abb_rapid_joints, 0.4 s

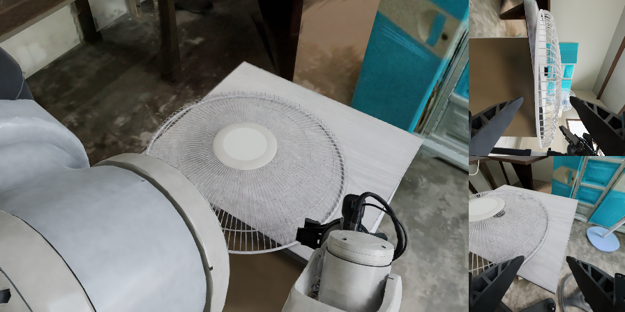R joints -110 -63 92 -111 10 40 22, 391 -225 89, 64 30 -70, 42 -91 0, 76. L joints 120 -102 -105 -69 -57 19 -58, 268 108 16, 95 -30 0, 0 0 100, 82. Camera -32 -323 758, 51 40 -76, 62 -78 1
T_ROB_R: MoveAbsJ [-110.4,-62.6,92.1,-111.3,9.6,40.3,22.3], vmax, fine, tool0;
T_ROB_R: g_MoveTo 75.5;
T_ROB_L: MoveAbsJ [120.0,-102.1,-105.4,-69.1,-57.4,18.6,-58.3], vmax, fine, tool0;
T_ROB_L: g_MoveTo 81.9;

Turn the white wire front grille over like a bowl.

T_ROB_R: g_MoveTo 76.4;
T_ROB_L: MoveAbsJ [116.6,-102.5,-104.7,-68.6,-57.6,19.1,-54.8], vmax, fine, tool0;
T_ROB_L: g_MoveTo 82.4;
